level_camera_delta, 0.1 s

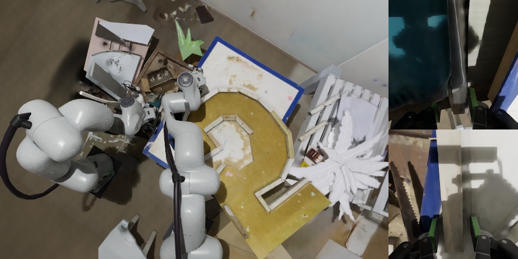R -19 1274 337, 6 99 14, 95 -1 -31, 46. L -274 1325 94, 11 94 -33, 88 -24 -40, 42. Camera 1359, 0 100 8, 100 0 0

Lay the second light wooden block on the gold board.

R500502504502500500499 L500500500500500500501
